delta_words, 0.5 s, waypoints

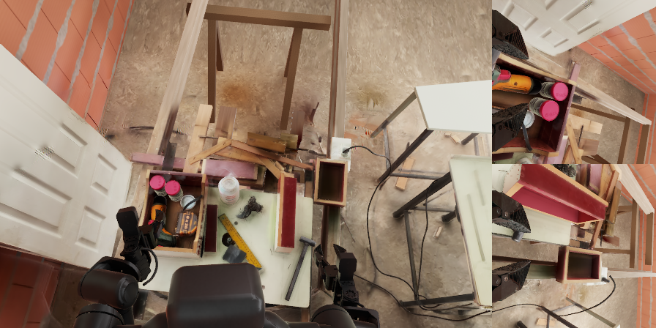R 290 1212 214, -1 65 76, 100 0 2, 43. L -301 1136 304, -14 69 71, 97 -3 22, 66. Camera 1348, 2 92 39, 100 -2 0

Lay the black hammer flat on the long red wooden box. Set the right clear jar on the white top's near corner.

R left 55 down 39 near 40 tipnear 2 cw 12 tipleft 1 close 1 L right 43 down 39 away 54 tipnear 3 ccw 12 tipright 1 open 1
